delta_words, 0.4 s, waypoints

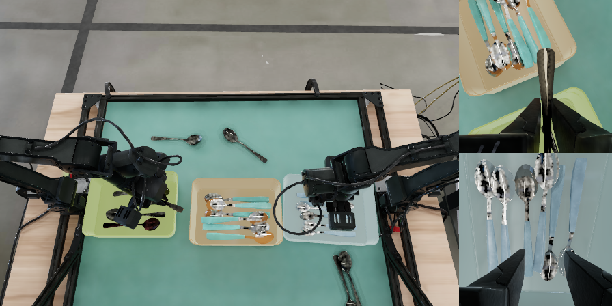R 257 913 275, 0 100 1, 5 -1 100, 29. L -186 844 255, 49 86 -17, -38 3 -92, 8. Camera 1016, -2 91 42, 100 2 0

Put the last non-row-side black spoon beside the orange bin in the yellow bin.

R right 0 tipaway 0 open 1 L left 63 down 51 away 42 tipnear 3 ccw 23 tipright 4 close 8
